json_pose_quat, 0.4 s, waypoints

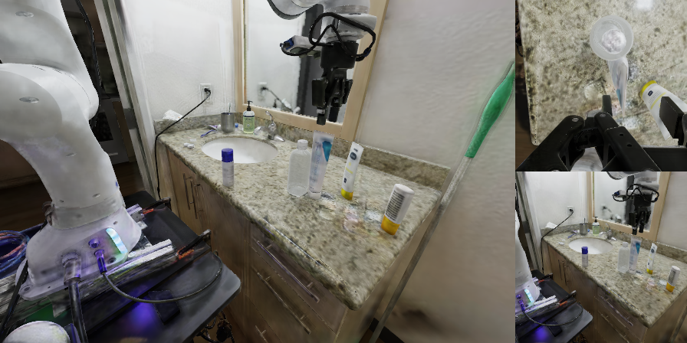R 472 -299 228, -1 0 -100, 99 -10 -1, 50. Camera -23 -515 330, 66 60 -45, 68 -73 2
{"arm": {"position": [0.472, -0.299, 0.228], "rotation": [0.002, -0.743, -0.669, 0.003], "gripper": 0.050}}

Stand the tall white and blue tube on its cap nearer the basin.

{"arm": {"position": [0.468, -0.298, 0.154], "rotation": [-0.001, -0.749, -0.662, 0.003]}}
